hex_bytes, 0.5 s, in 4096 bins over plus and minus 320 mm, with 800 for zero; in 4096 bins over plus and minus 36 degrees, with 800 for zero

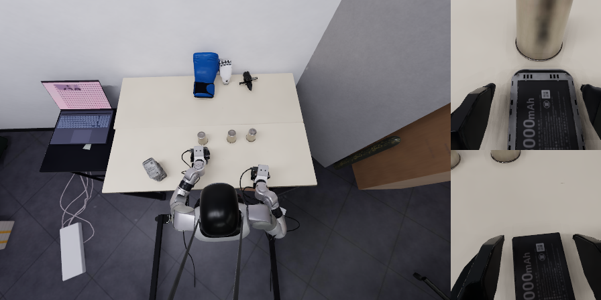R 180 933 244, 9 58 81, 99 0 -11, 60. L -145 973 359, -4 58 82, 100 1 4, 73. Camera 1006, 0 94 35, 100 0 0

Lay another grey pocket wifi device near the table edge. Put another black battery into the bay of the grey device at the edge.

8008008008008008004508EE5566A7B2A7F35D61C8
